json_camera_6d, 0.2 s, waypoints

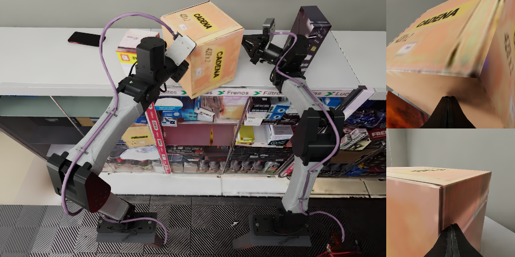R 171 -316 738, -86 -50 12, 50 -76 43, 0. L -36 -241 677, 41 -62 67, 76 64 12, 0. Camera 643, 0 -54 -84
{"right": {"position": [0.171, -0.316, 0.738], "rotation": [0.124, -0.423, -0.897, 0.497, -0.756, 0.426], "gripper": 0.000}, "left": {"position": [-0.036, -0.241, 0.677], "rotation": [0.502, -0.459, -0.733, 0.761, 0.637, 0.123], "gripper": 0.000}}

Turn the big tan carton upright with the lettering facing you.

{"right": {"position": [0.143, -0.289, 0.706], "rotation": [0.117, -0.396, -0.911, 0.475, -0.783, 0.402], "gripper": 0.000}, "left": {"position": [-0.026, -0.243, 0.686], "rotation": [0.431, -0.440, -0.788, 0.707, 0.707, -0.008], "gripper": 0.000}}
